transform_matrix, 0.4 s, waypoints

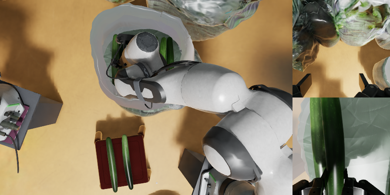R 310 86 421, -15 21 -97, 32 -92 -25, 32. L 350 536 888, 46 2 -89, 2 -100 -2, 88. Camera 169 -14 1431, 5 -4 -100, 35 -94 6
right matrix: 0.936 0.318 -0.150 0.310 0.345 -0.916 0.207 0.086 -0.072 -0.246 -0.967 0.421; gripper: 0.032
left matrix: 0.888 0.015 0.459 0.350 0.005 -1.000 0.024 0.536 0.459 -0.019 -0.888 0.888; gripper: 0.088

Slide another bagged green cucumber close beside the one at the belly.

right matrix: 0.936 0.318 -0.150 0.311 0.345 -0.916 0.207 0.086 -0.072 -0.246 -0.967 0.420; gripper: 0.047
